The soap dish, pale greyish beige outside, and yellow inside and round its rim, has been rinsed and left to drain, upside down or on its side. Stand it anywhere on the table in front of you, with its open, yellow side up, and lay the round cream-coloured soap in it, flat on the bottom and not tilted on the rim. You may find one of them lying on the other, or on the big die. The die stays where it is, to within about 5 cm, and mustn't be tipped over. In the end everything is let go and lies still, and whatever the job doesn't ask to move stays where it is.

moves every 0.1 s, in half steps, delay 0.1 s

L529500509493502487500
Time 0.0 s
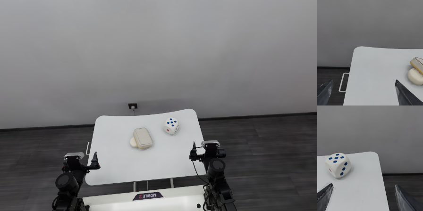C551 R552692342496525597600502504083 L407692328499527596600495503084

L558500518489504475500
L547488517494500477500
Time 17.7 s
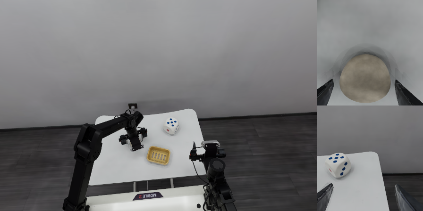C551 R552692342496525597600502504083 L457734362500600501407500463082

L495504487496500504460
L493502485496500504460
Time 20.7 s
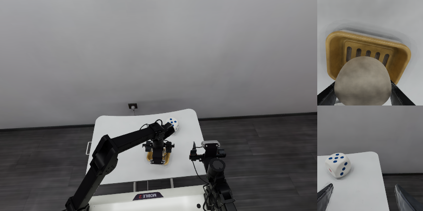C551 R552692342496525597600502504083 L495723340500600501400500505066

L489496489495502506490
L489496489495502506490
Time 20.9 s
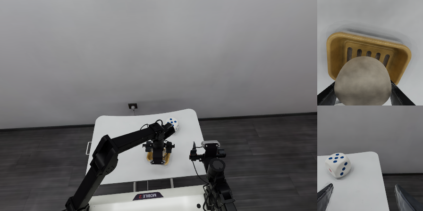C551 R552692342496525597600502504083 L495723340500600501400500505066

L489496489495502506490
L489496489495502506490
L489496489496502504490
L493496491
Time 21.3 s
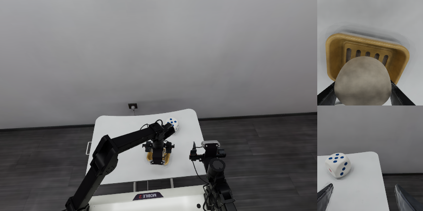C551 R552692342496525597600502504083 L494723340499600500400499505066

L496496496
L496496496
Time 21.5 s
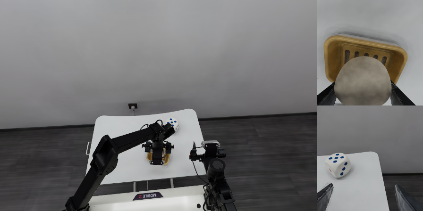C551 R552692342496525597600502504083 L493723339498600500400498506066

L496496496
L498494496
L498494496
L498494496
L498494496
L498494496
L498494498
L498494498
L498494496
L498494498
L498494498
L498494498
L498494498
L498494498
L498494498
L504512502504500500490
L509530509510498501490
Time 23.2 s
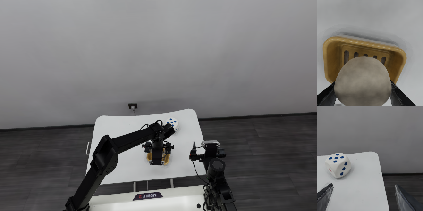C551 R552692342496525597600502504083 L493723339498600500400498506066

L509542509510498501490
L505548507
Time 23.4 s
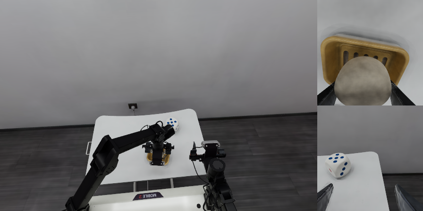C551 R552692342496525597600502504083 L494728340499600504400498506066

L500536504
L498522502
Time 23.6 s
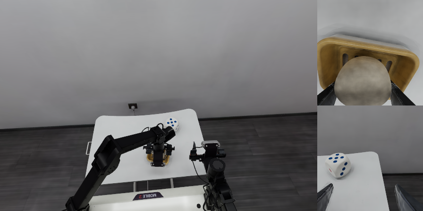C551 R552692342496525597600502504083 L494730340498600504400498506066

L500512502502498502514
L500508502502498502513
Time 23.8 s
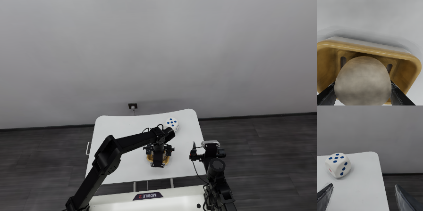C551 R552692342496525597600502504083 L494731340498600504400498506066

L498508502500498502510
L498508500
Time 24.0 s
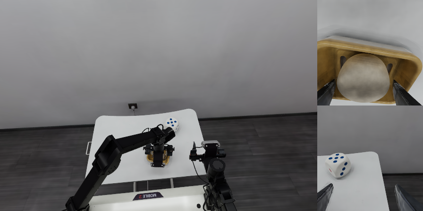C551 R552692342496525597600502504083 L494731340498600504400498505077

L498508500
L498508500
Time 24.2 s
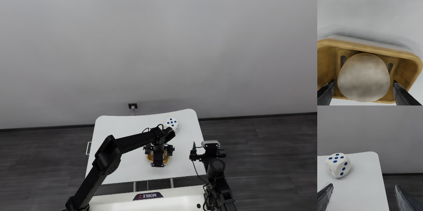C551 R552692342496525597600502504083 L494731340498600504400498505077

L498486500
L498462500
L499440488
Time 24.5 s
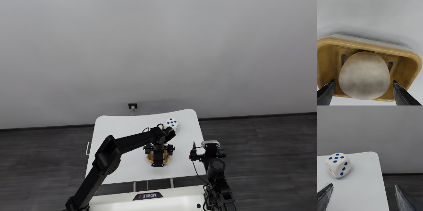C551 R552692342496525597600502504083 L495726340498600504400498505077

L500428480
L501420468
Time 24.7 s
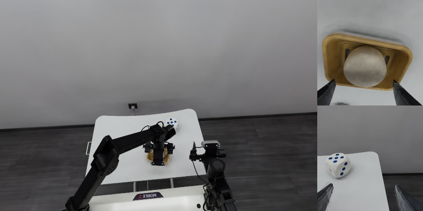C551 R552692342496525597600502504083 L495721339499600504400498505077

L500420460
L497450472
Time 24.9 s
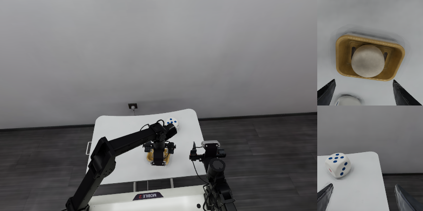C551 R552692342496525597600502504083 L496713336499600504400498506077

L497482488
L496504500
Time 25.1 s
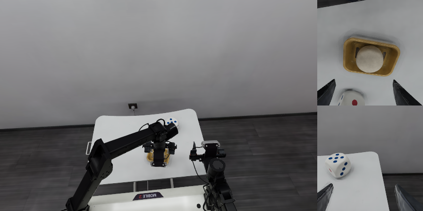C551 R552692342496525597600502504083 L496710334499600504400498506077

L496504502
L498506502
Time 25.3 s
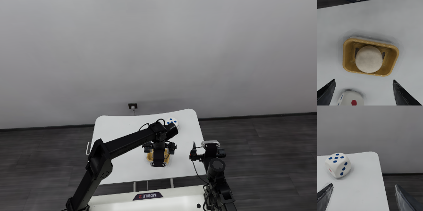C551 R552692342496525597600502504083 L496710334499600504400498505077

L498506502
L498506502
L498506502
L498506502
L498506500
hold
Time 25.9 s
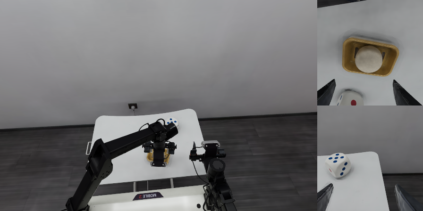C551 R552692342496525597600502504083 L495710335498600504400498505077

hold
hold
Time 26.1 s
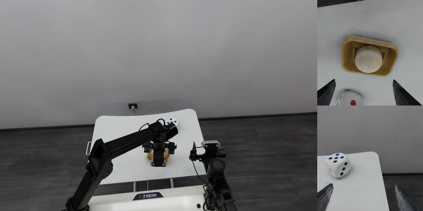C551 R552692342496525597600502504083 L495710335498600504400498505077

hold
hold
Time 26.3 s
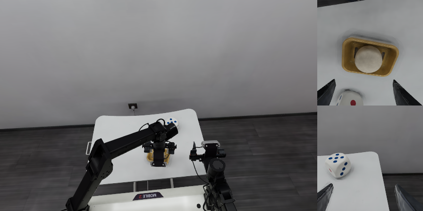C551 R552692342496525597600502504083 L495710335498600504400498505077

hold
hold
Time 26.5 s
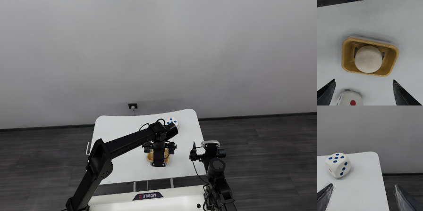C551 R552692342496525597600502504083 L495710335498600504400498505077

hold
hold
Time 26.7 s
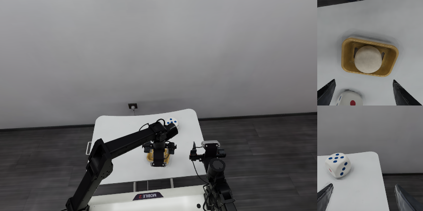C551 R552692342496525597600502504083 L495710335498600504400498505077

hold
hold
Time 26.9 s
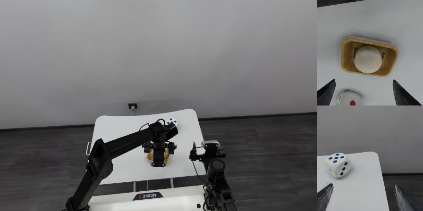C551 R552692342496525597600502504083 L495710335498600504400498505077

hold
hold
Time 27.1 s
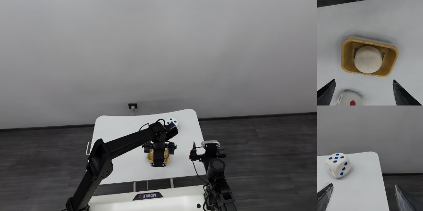C551 R552692342496525597600502504083 L495710334498600504400498505077

done
